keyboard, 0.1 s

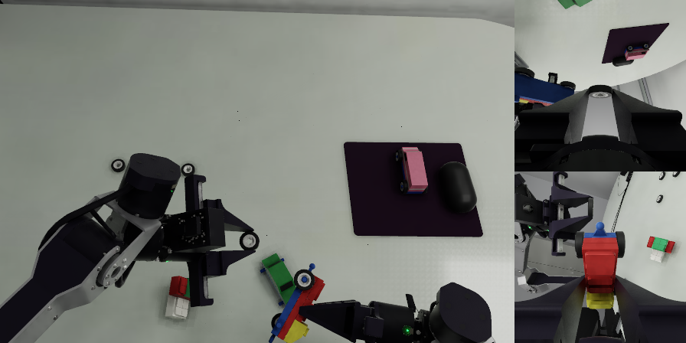R 75 673 133, -98 8 19, 13 96 24, 31. L -10 638 222, 76 63 19, -9 -18 98, 27. Camera 885, 1 89 46, 100 -1 0

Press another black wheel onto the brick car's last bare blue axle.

R> x14 L> a4 r3 s15 i1 e2 x13
